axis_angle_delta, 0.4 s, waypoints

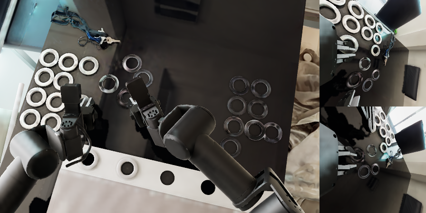R 429 129 43, 49 45 -75, 67 -74 0, 30. L 384 282 41, 65 14 -74, 21 -98 0, 13. Camera 185 3 968, 25 6 -97, 22 -98 0

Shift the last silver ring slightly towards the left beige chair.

right position: 2.7 2.0 -2.1; rotation: -0.09 -0.03 -1.00 0.5; gripper: 2.4
left position: 0.0 0.0 -1.5; rotation: -0.68 0.05 0.73 0.1; gripper: 0.0
